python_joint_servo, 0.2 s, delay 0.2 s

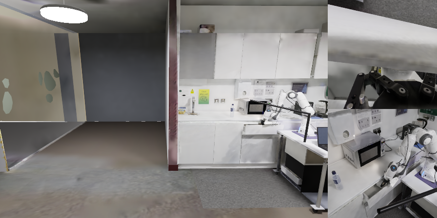R joints 70 30 -5 -127 -52 165 101, 519 -239 -147, 9 -31 -95, 97 24 1, 87. Camera 2028 2629 789, 2 -98 -21, -100 -2 0
arm.servo_j([1.215, 0.528, -0.087, -2.212, -0.909, 2.881, 1.767])
arm.gripper.move(0.087)

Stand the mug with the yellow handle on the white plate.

arm.servo_j([1.248, 0.569, -0.121, -2.176, -0.949, 2.890, 1.819])
arm.gripper.move(0.088)
